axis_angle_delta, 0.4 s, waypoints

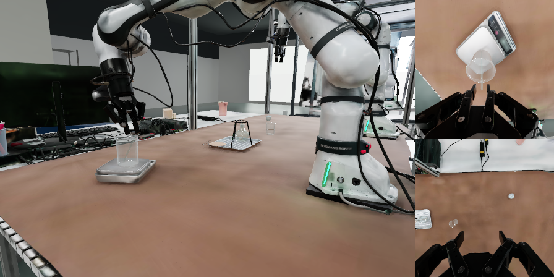R 593 -478 462, 8 2 -100, 1 -100 -2, 87. L 546 831 164, -37 3 -93, -11 -99 1, 30. Camera -121 1322 310, 58 -78 -21, -80 -60 0

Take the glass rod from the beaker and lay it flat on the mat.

left position: -0.8 0.1 -0.8; rotation: 0.20 -0.09 0.98 1.0
